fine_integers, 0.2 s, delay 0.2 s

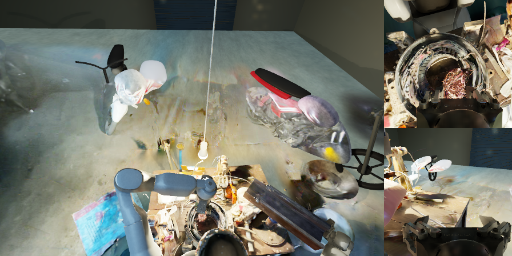R 424 -589 133, 85 46 -27, 48 -88 2, 102. L 294 11 224, -9 -1 -100, 22 97 -3, 44. Camera -54 73 1289, 71 1 -71, 2 -100 1
42421,-58861,13318,-22256,-5945,-16918,10180,29439,1141,22418,-3447,-30351,288,4417

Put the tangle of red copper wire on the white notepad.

42421,-58860,13318,-22256,-5945,-16918,10180,31712,3763,22590,-2740,-30831,133,4
